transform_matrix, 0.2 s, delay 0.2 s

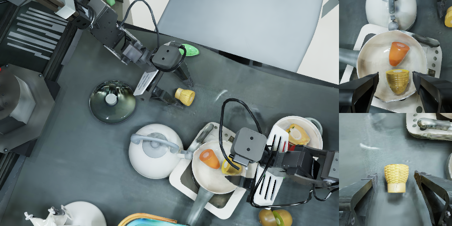R -161 -86 24, 16 82 -55, 98 -18 1, 54. L -16 61 85, -2 -59 -81, -100 4 -1, 48. Camera 143 -33 783, -31 -9 -95, -30 95 1
right matrix: 0.091 0.984 0.156 -0.161 0.544 -0.180 0.820 -0.086 0.834 0.010 -0.551 0.024; gripper: 0.054
left matrix: -0.037 -0.999 -0.018 -0.016 -0.810 0.040 -0.586 0.061 0.586 -0.007 -0.810 0.085; gripper: 0.048

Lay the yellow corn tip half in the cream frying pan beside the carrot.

right matrix: 0.085 0.984 0.159 -0.164 0.502 -0.180 0.846 -0.090 0.861 0.008 -0.509 0.047
left matrix: -0.028 -1.000 -0.014 -0.011 -0.832 0.031 -0.555 0.074 0.555 -0.004 -0.832 0.095; gripper: 0.049
